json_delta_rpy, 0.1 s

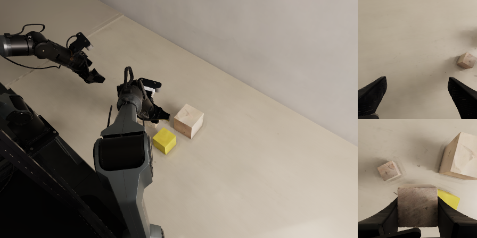R 294 -19 118, 31 11 -95, 36 -93 1, 49. L 279 251 169, 56 -10 -82, -19 -98 0, 99. Camera -21 -427 837, 43 38 -82, 67 -75 0

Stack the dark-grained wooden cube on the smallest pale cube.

{"right": {"position": {"x": 1.5, "y": 10.8, "z": -3.6}, "rotation": {"roll": -0.1, "pitch": 0.0, "yaw": 3.4}, "grip": 0.05}, "left": {"position": {"x": -1.1, "y": 8.1, "z": 4.0}, "rotation": {"roll": 0.0, "pitch": -0.1, "yaw": 1.1}, "grip": 1.00}}
